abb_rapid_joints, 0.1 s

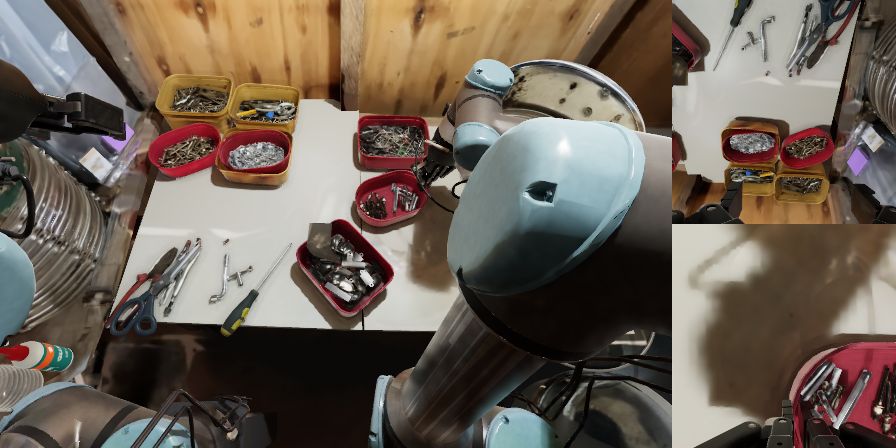R joints 74 -71 110 -124 -83 -36, 543 -231 45, -6 15 -99, -34 93 16, 9. L joints 72 -126 111 -103 -82 -15, 380 307 422, 48 -1 -88, 1 100 0, 87. Camera 74 10 762, 45 -3 -89, -2 -100 2
T_ROB_R: MoveAbsJ [74.3,-70.6,110.1,-124.1,-82.9,-36.1], vmax, fine, tool0;
T_ROB_R: g_MoveTo 8.7;
T_ROB_L: MoveAbsJ [72.0,-125.6,111.1,-103.5,-82.1,-15.1], vmax, fine, tool0;
T_ROB_L: g_MoveTo 87.2;

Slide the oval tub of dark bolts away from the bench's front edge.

T_ROB_R: MoveAbsJ [74.7,-70.2,109.5,-124.1,-82.9,-35.1], vmax, fine, tool0;
T_ROB_R: g_MoveTo 0.0;
